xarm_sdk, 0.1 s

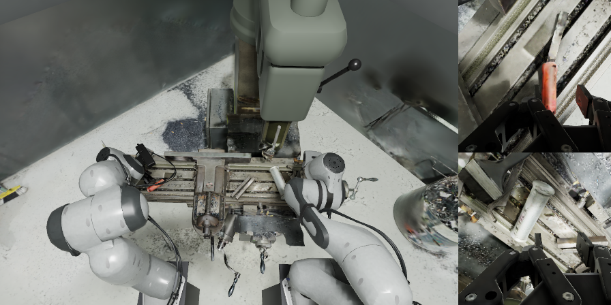R 368 -255 262, 23 9 -97, -68 73 -9, 43. L 445 417 117, 19 -26 -95, -79 -61 1, 44. Camera -86 24 1263, 51 1 -86, 3 -100 1
right.set_servo_cartesian([368.2, -255.0, 261.6, -174.6, 13.4, -135.9])
right.set_gripper_position(417)
left.set_servo_cartesian([445.4, 416.6, 116.9, 179.6, -18.8, -52.3])
left.set_gripper_position(423)

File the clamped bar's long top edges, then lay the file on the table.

finish()
